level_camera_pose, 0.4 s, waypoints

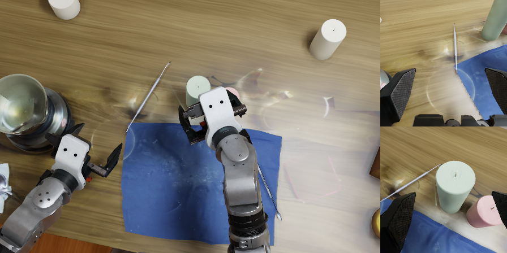R 24 860 263, -33 54 78, 92 1 38, 82. L -172 884 200, 42 45 79, 88 0 -47, 81. Camera 973, 0 97 24, 100 0 0
R506715316467554578592501538082 L457721300542545579588500453081

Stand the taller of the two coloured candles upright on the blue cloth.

R503721324469554578593500537082 L457721300542545579588500453082
